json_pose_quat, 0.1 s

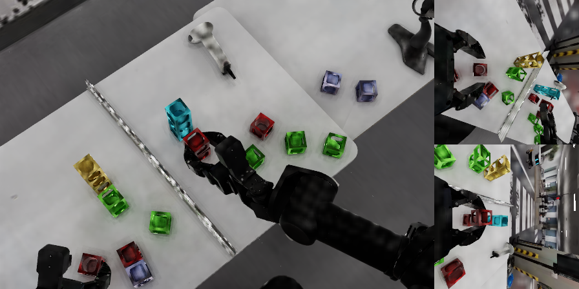R 500 -213 109, 88 1 -48, 1 -100 0, 44. L 445 150 77, 35 -45 -82, -78 -63 1, 73. Camera 153 16 1167, 28 -23 -93, -64 -77 0
{"right": {"position": [0.500, -0.213, 0.109], "rotation": [0.000, -0.860, -0.005, -0.510], "gripper": 0.044}, "left": {"position": [0.445, 0.150, 0.077], "rotation": [0.133, 0.862, -0.410, 0.268], "gripper": 0.073}}

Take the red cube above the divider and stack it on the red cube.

{"right": {"position": [0.505, -0.218, 0.103], "rotation": [-0.008, -0.863, 0.011, -0.506], "gripper": 0.000}, "left": {"position": [0.446, 0.150, 0.074], "rotation": [0.131, 0.862, -0.410, 0.268], "gripper": 0.074}}
